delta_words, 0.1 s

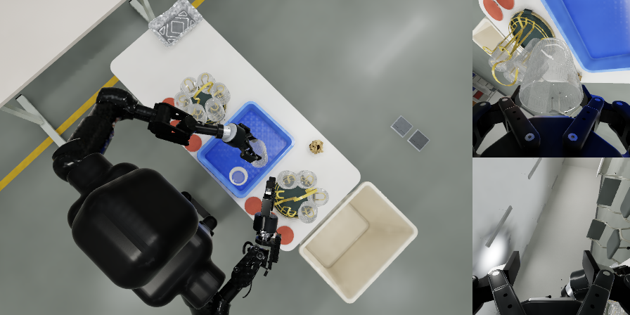R 113 963 59, 12 -24 96, 19 96 21, 77. L 83 1142 182, 65 72 -25, -12 43 90, 80. Camera 1388, 0 99 13, 100 0 0

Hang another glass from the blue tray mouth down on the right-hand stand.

R right 0 tipaway 0 open 1 L right 1 up 39 away 8 tipnear 7 ccw 2 tipright 5 close 20
